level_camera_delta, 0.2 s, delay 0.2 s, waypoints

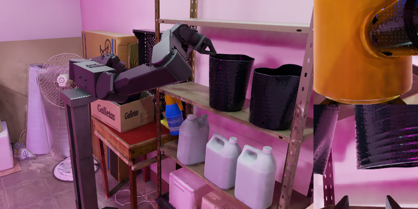R 240 181 1161, 81 55 20, -20 -7 98, 32. L 83 527 1691, 90 16 -41, 41 5 91, 43. Camera 848, 0 34 94, 100 0 0

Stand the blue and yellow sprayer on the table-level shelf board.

R500500500500500500504 L562552461517519518457
